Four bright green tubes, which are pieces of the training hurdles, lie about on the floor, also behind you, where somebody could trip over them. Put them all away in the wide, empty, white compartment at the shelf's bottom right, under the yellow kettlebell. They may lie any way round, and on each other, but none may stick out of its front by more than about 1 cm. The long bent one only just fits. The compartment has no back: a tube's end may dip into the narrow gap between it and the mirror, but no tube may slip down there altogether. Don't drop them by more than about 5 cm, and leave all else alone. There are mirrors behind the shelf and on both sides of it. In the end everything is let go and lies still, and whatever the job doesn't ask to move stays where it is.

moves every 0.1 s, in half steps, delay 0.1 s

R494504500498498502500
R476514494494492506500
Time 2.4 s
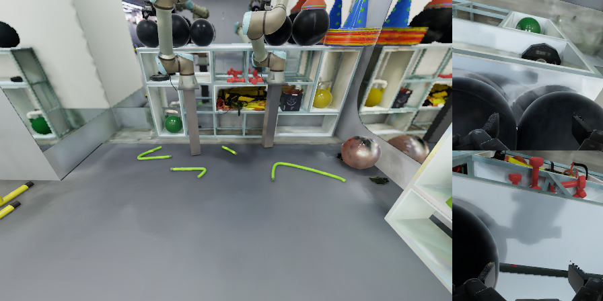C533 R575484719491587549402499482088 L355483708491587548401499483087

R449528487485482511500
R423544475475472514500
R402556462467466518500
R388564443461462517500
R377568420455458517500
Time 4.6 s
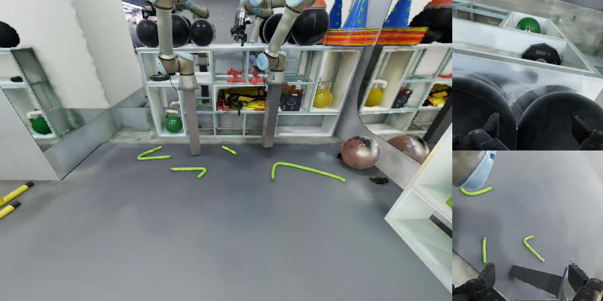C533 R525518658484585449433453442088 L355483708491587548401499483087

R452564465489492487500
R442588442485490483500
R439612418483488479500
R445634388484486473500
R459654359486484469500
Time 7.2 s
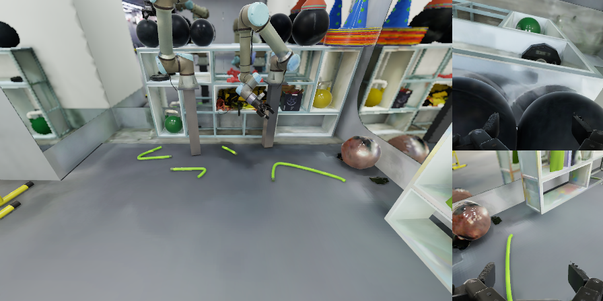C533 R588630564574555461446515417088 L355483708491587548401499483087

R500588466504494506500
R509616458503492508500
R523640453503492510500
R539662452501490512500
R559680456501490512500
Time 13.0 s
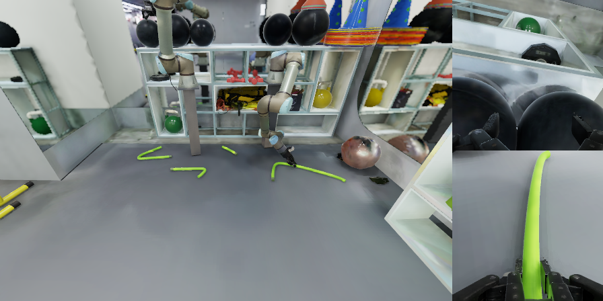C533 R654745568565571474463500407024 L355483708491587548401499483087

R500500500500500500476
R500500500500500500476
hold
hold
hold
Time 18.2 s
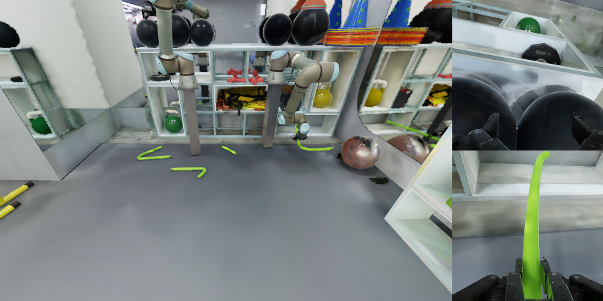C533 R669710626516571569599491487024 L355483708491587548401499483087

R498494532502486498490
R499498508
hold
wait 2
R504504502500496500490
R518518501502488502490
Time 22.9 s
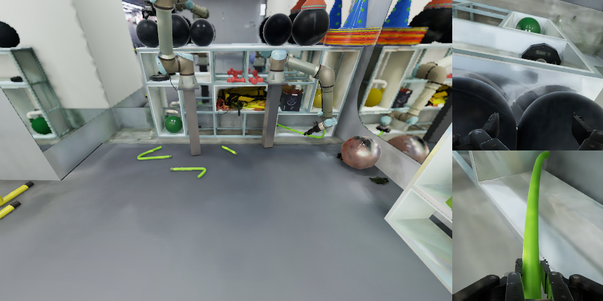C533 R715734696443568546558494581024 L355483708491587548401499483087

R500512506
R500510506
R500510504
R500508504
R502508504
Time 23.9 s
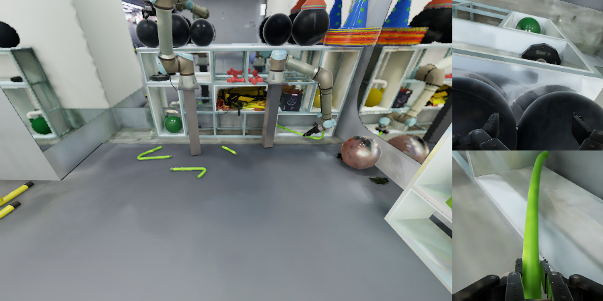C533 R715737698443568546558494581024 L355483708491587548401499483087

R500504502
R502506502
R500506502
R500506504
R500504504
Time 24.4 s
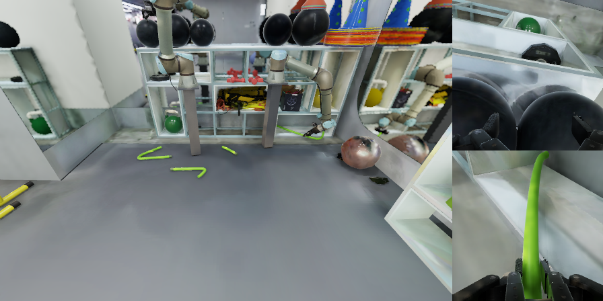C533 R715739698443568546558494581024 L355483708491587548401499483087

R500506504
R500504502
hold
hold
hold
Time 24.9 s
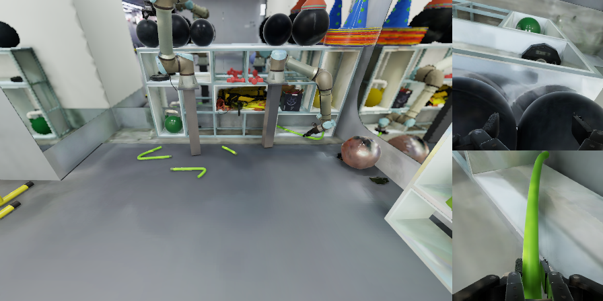C533 R715739699443568546558494581024 L355483708491587548401499483087

hold
R500500500500502500540
R500500500500500500540
R500500500500500500540
R502500498500500500540
R500502500500500500540
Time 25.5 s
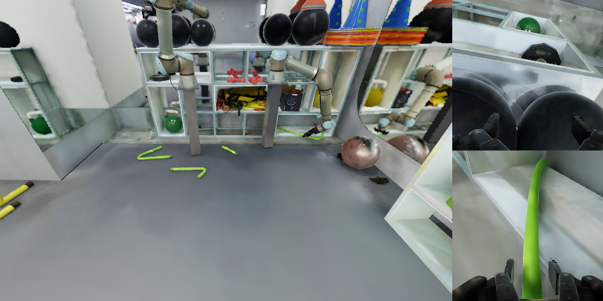C533 R715739699443568546558494581045 L355483708491587548401499483087

R500502500500500500531
R500500500500500500519
R500500500500500500507
hold
hold
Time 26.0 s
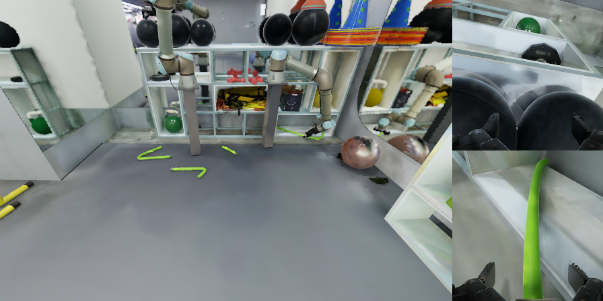C533 R715740699443567546558494581088 L355483708491587548401499483087

hold
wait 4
R502488496
R506478494
R513468491
R517468491
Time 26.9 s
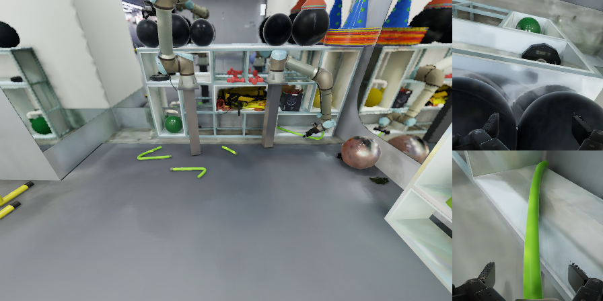C533 R715738698442567546558494581088 L355483708491587548401499483087

R513468491
R513468491
R513468489
R513472491
R508484495
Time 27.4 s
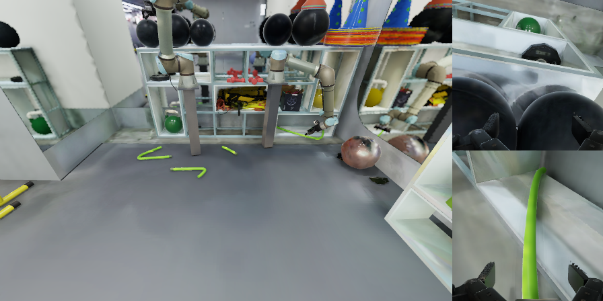C533 R718731696443567546558494581088 L355483708491587548401499483087

R504494498
hold
hold
R508502495500510500500
R523512485498538500500
R544518471498570500500
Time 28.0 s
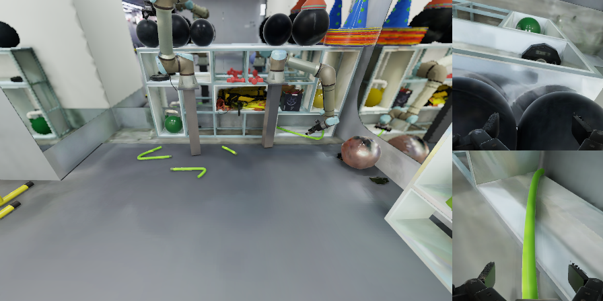C533 R720730695445568549561494579088 L355483708491587548401499483087

R557520458502594502500
R564510446506598504500
R556500444510588505500
R535496458508558505500
R513498481506526502500
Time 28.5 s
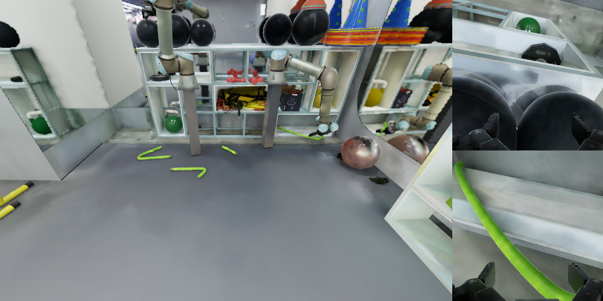C533 R733731685486565575597494523088 L355483708491587548401499483087

R500502498502506502500
R496502504
R498502502
R498502502
hold
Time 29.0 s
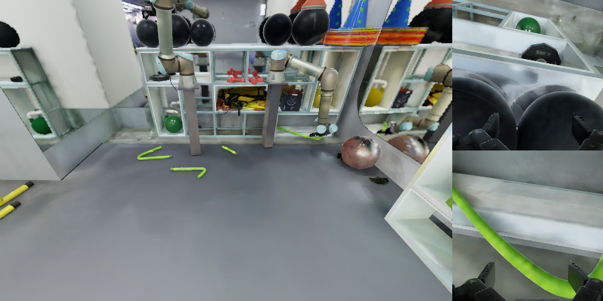C533 R734731683491564576599495516088 L355483708491587548401499483087

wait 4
R502502498502508500500
R509506493506528502500
R515506485512552505500
R517502479520566507500
R515494479522562505500
R509492483518542503500
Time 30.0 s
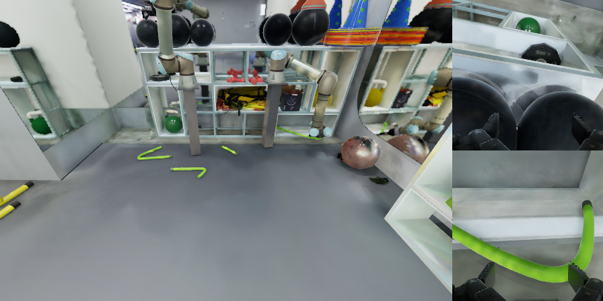C533 R737732681514557581599498484088 L355483708491587548401499483087

R505494492508520503500
hold
hold
hold
hold
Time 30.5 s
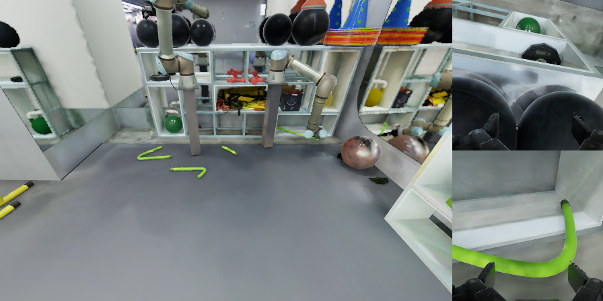C533 R738731679525553581596500470088 L355483708491587548401499483087

R502510506
R505520510
R507528514500498500500
R509528515
R507528514
R507526514
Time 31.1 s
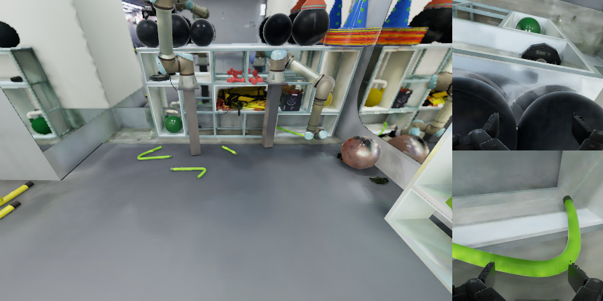C533 R739736682524553581596500472088 L355483708491587548401499483087

R509516521500498500500
R514508525500496500500
R516502529500494500500
R516502529500494500500
R512502527
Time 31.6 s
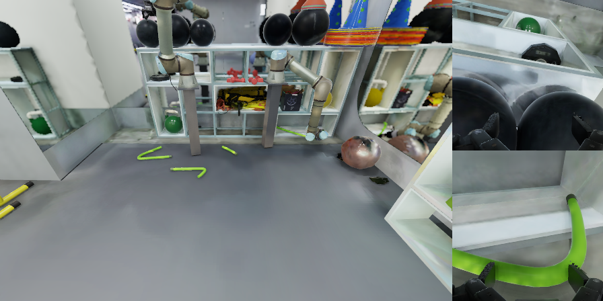C533 R742739687522553582597500474088 L355483708491587548401499483087

R512502527500496500500
R514502527500494500500
R516502529500494500500
R514504529500494500500
R512502527
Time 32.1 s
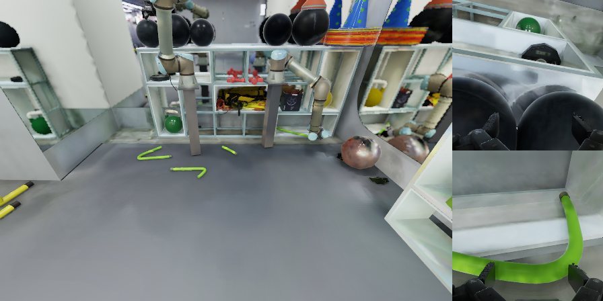C533 R745739693518553583598500478088 L355483708491587548401499483087

R514502527500494500500
R514500527500494500500
R516500529500492500500
R516500529500494500500
R516500529500494500500
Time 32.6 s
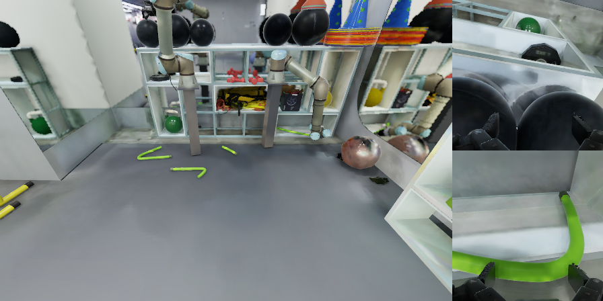C533 R748740699514553583599500483088 L355483708491587548401499483087

R516500529502494500500
R514500525502494500500
R514500525500494500500
R514500525500494500500
R514500525500492500500
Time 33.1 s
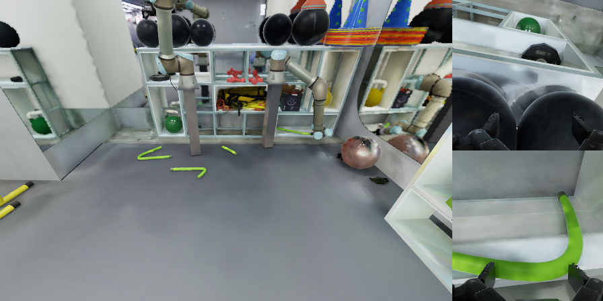C533 R752739705510553584599500488088 L355483708491587548401499483087

R513502523500494500500
R511500521500494500500
R511502519
R511500517500496500500
R509500517
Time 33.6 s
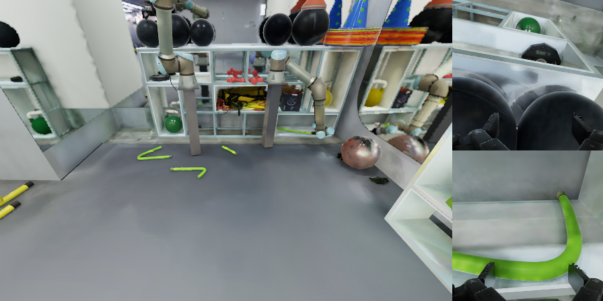C533 R755740710506553585600500492088 L355483708491587548401499483087

R507500514500496500500
R507500512
R503500508
R500492494
R499484482
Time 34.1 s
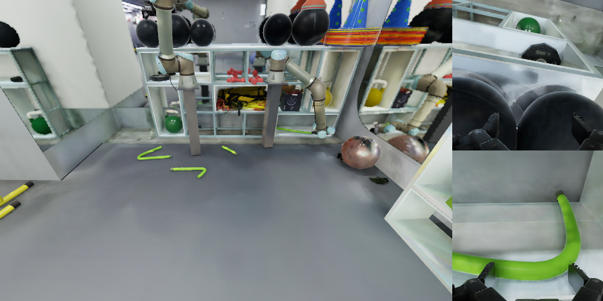C533 R756740713505553585600500494088 L355483708491587548401499483087

R502478474
R506478476
R505488484
R505494492
R504498496
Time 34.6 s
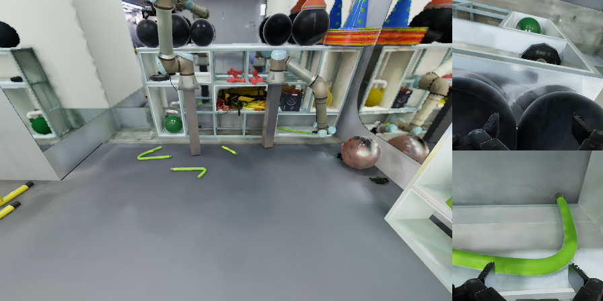C533 R755736709505553585600500494088 L355483708491587548401499483087

hold
R504498498
R504498498
R504498498
R504498498
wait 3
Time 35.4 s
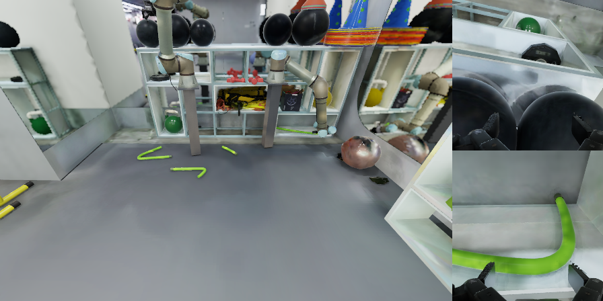C533 R756736709505553585600500494088 L355483708491587548401499483087

hold
R496498494502500502500
R491492479509508509500
R483480455519518517500
R476468432530532526500
R472454408540544533500
R473440388550556539500
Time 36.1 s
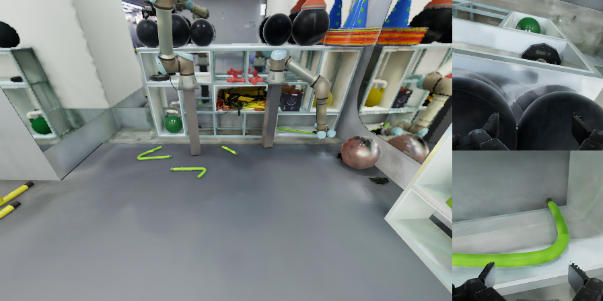C533 R753732700511542590597514482088 L355483708491587548401499483087

R475428366557568542500
R478418344563578544500
R478416318569590545500
R473416294575598545500
R463426273579608543500
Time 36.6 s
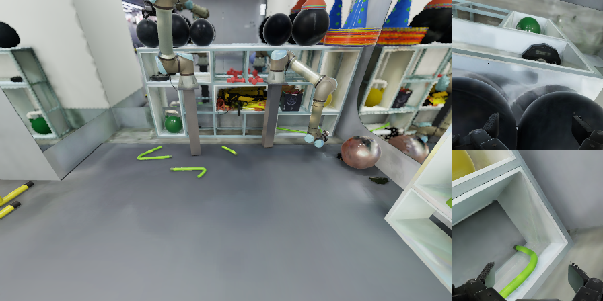C533 R747715665556509582562561451088 L355483708491587548401499483087

R441440262579612543500
R414460260581616545500
R381480272583616546500
R353498296583614546500
R328512336583608542500
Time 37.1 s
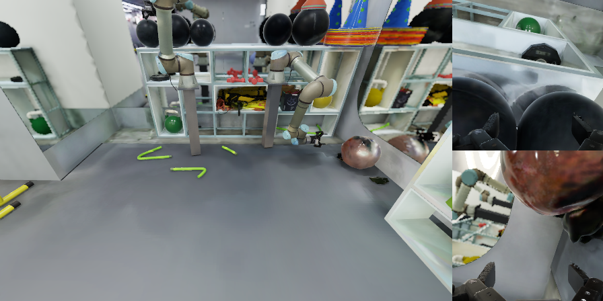C533 R729704611599507508494598481088 L355483708491587548401499483087

R317518384582600539500
R318518434582590535500
R331512479578580531500
R351504512575568525500
R377494540569558521500
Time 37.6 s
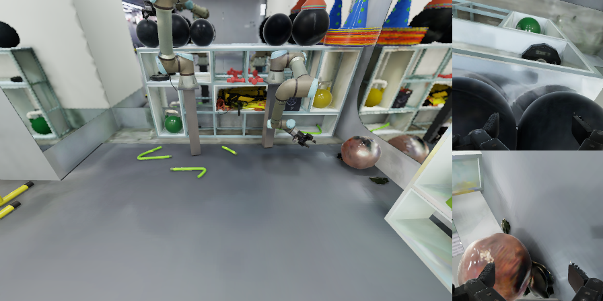C533 R689707591575549457479580556088 L355483708491587548401499483087

R405486550561546516500
R432482552549536511500
R453482543536526506500
R474488528522514503500
R489494513510506501500
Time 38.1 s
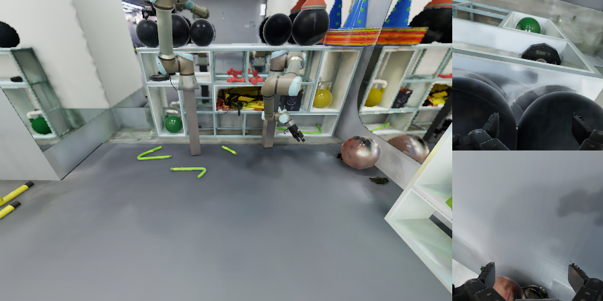C533 R670704601555574461496549587088 L355483708491587548401499483087

R500498506
R502500504
R504500506
R502500506
R502500504
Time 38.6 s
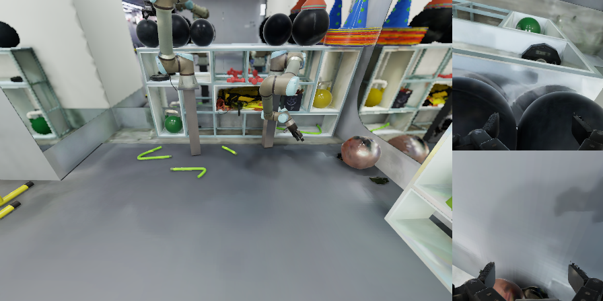C533 R669704602555575462497547588088 L355483708491587548401499483087

R502500504
hold
hold
hold
R489506491500502502500
R454526465503510508500
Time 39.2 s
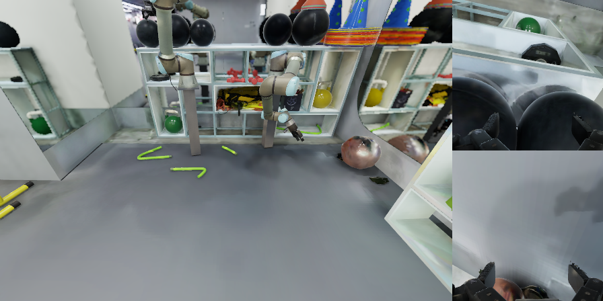C533 R669704602555575462497547588088 L355483708491587548401499483087

R400554429507522518500
R340580403510534527500
R280594393516544535500
R230602406522552537500
R187598437529556540500
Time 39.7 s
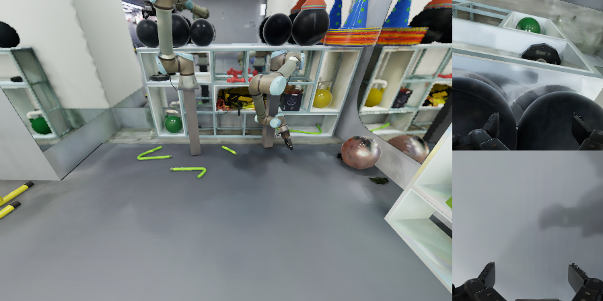C533 R637719585531586459510540591088 L355483708491587548401499483087

R288560470518538525500
R275550503525538524500
R239546541530546524500
R267540539527540522500
R283526572527538518500
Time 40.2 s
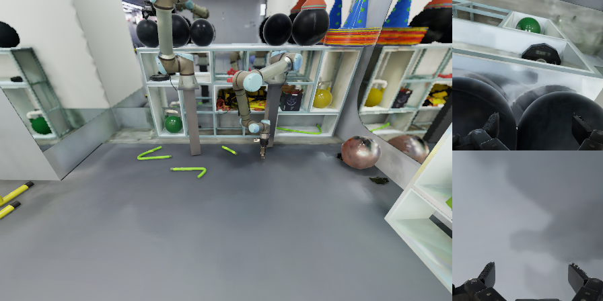C533 R584733582500596472533526591088 L355483708491587548401499483087

R272518611533540516500
R299514599529536514500
R332502615527532510500
R343496634528534508500
R314490676534542508500
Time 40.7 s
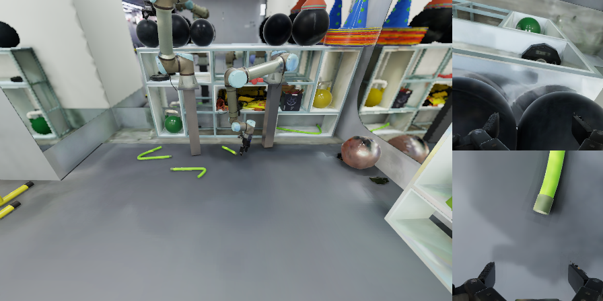C533 R541738601484599496555512583088 L355483708491587548401499483087

R372484644528532504500
R426488593516518501500
R467492540508508501500
R489498509
R494498500
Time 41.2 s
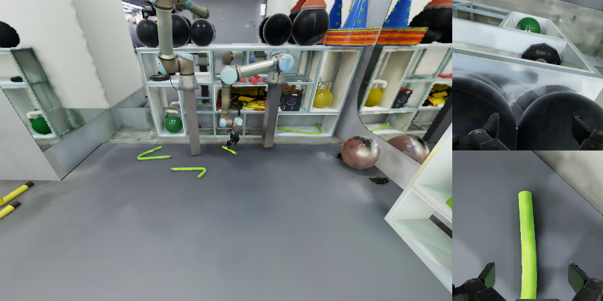C533 R514736630483597518572500570088 L355483708491587548401499483087

R494498500
hold
hold
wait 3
R500510500500500502469
R500518498500498500469
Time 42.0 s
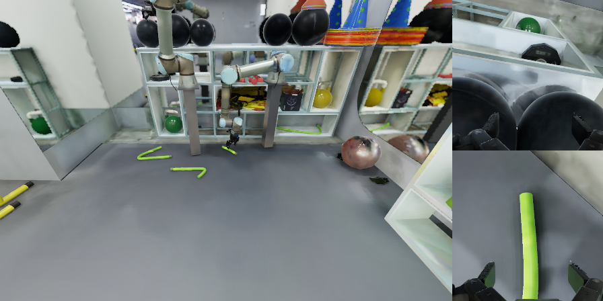C533 R513735630482597519572500569087 L355483708491587548401499483087

R502524498500498500470
R506522498500498498485
R506520498
R504518498
R506516498
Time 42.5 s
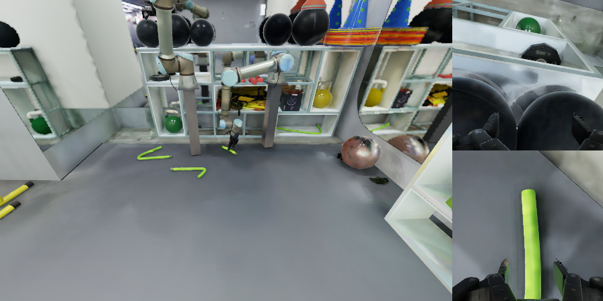C533 R512739630482597519571500570057 L355483708491587548401499483087

R506516500
R506514500
R506514500
R506512498500498500500
R506512498
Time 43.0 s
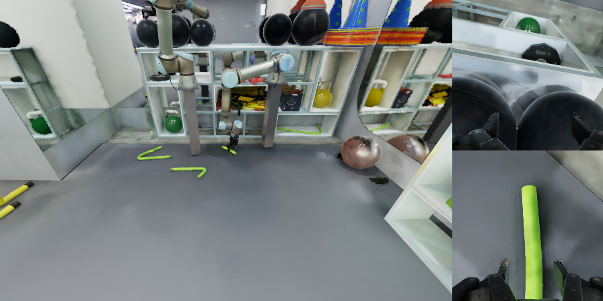C533 R513742630482597518571500570057 L355483708491587548401499483087

R506510498
R506510500
R506508500
R504508500
R504508500
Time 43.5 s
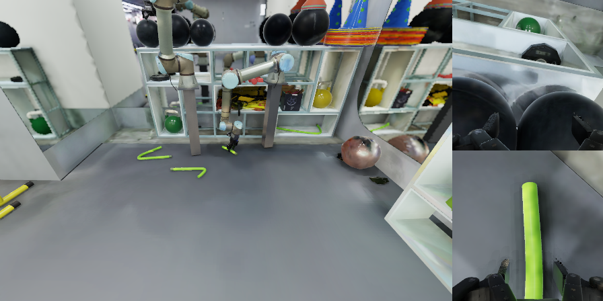C533 R513744630481597518571500571057 L355483708491587548401499483087

R504510500
R506508500
R506508500
R506508500
R506510498
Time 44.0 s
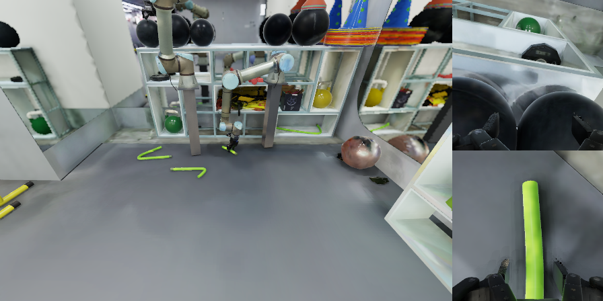C533 R513745630481596518571500571057 L355483708491587548401499483087

R506508498
R506508500
R506506500
R506506500
R506504500
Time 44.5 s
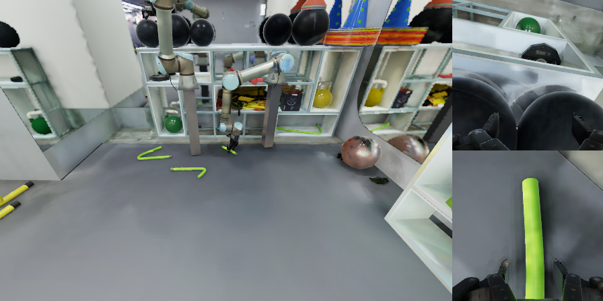C533 R513746629481597518571500571057 L355483708491587548401499483087

R506502500
R506502500
R504502500
hold
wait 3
R502500500500498500460
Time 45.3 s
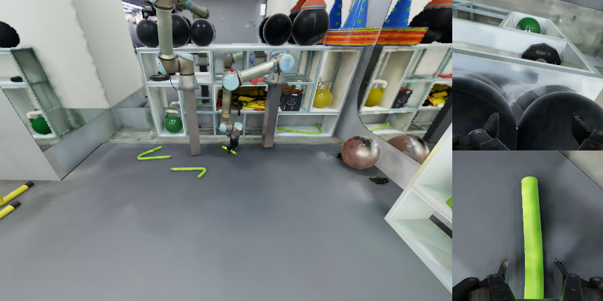C533 R513747630482597518571500571057 L355483708491587548401499483087

R502500500500498500460
R500500500500498500460
R498500500500500500460
R498500500500500500475
R500500500500500500477
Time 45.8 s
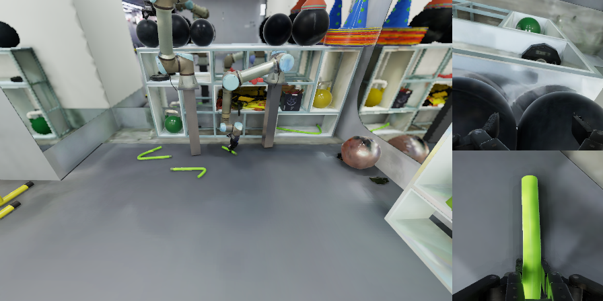C533 R513747629481597518570500571023 L355483708491587548401499483087

R500500500500500500477
R500500500500500500477
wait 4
R500488500
R500476500
R498466500
R494464500
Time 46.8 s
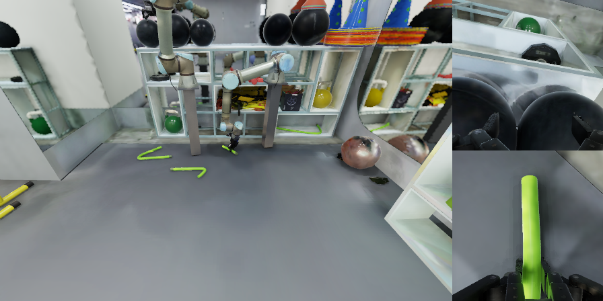C533 R514744630482597518570500571023 L355483708491587548401499483087

R496464500
R496464500
R496466500
R494466500
R494478500
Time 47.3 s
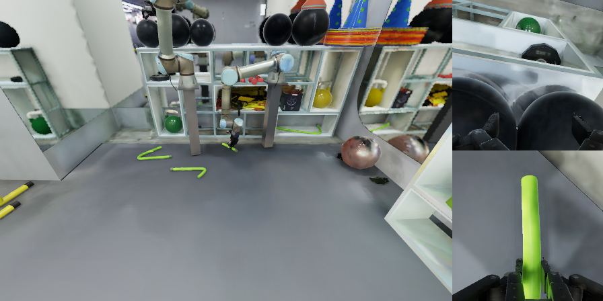C533 R514737630482597518570500571023 L355483708491587548401499483087

R496488500
hold
hold
R494498500
R496498500
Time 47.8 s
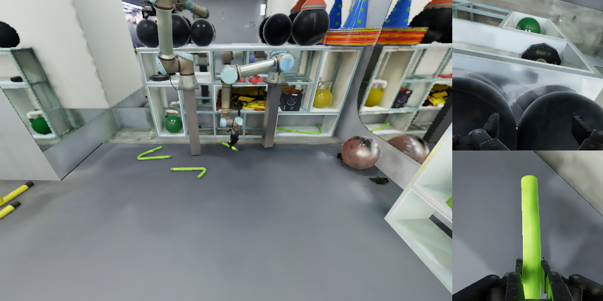C533 R514735630482597518570500571023 L355483708491587548401499483087

hold
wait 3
R504500494
R518500477498496496490
R539500450497492492490
R567500426497486488490
